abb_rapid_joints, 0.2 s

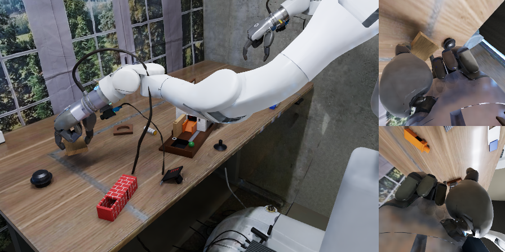R joints -65 -67 19 -96 -14 50 46, 452 -354 198, -1 1 -100, -95 -33 0, 68, tips -78 -121 231, -78 -203 231, -38 -144 129, -10 -143 128, 2 -156 117. L joints 20 30 33 -71 57 54 -37, 671 443 69, 1 2 -100, 42 91 2, 57, tips -71 131 224, -71 201 225, -30 148 125, -9 148 127, 6 160 114. Camera -58 863 550, 51 -71 -48, -81 -58 0
T_ROB_R: MoveAbsJ [-64.5,-66.7,18.9,-95.9,-14.3,50.1,45.9], vmax, fine, tool0;
T_ROB_R: g_MoveTo 67.8;
T_ROB_R: Set_thumb [-78.4,-121.3,230.7];
T_ROB_R: Set_index [-77.7,-203.0,231.0];
T_ROB_R: Set_middle [-38.3,-143.6,128.7];
T_ROB_R: Set_ring [-10.5,-143.2,128.4];
T_ROB_R: Set_little [1.7,-156.0,117.0];
T_ROB_L: MoveAbsJ [20.2,29.7,33.4,-70.6,57.0,54.4,-37.3], vmax, fine, tool0;
T_ROB_L: g_MoveTo 56.7;
T_ROB_L: Set_thumb [-71.0,130.8,224.5];
T_ROB_L: Set_index [-71.1,201.0,224.7];
T_ROB_L: Set_middle [-30.3,148.4,124.5];
T_ROB_L: Set_ring [-9.0,148.2,127.0];
T_ROB_L: Set_little [6.4,159.9,113.7];

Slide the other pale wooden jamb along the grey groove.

T_ROB_R: MoveAbsJ [-62.2,-67.2,15.8,-102.0,-13.1,43.2,47.1], vmax, fine, tool0;
T_ROB_R: g_MoveTo 69.9;
T_ROB_R: Set_thumb [-78.5,-121.4,230.7];
T_ROB_R: Set_index [-77.4,-202.4,231.1];
T_ROB_R: Set_middle [-38.3,-143.7,128.6];
T_ROB_L: MoveAbsJ [24.6,33.0,33.2,-78.8,58.8,54.3,-35.5], vmax, fine, tool0;
T_ROB_L: g_MoveTo 41.9;
T_ROB_L: Set_thumb [-71.0,130.7,224.5];
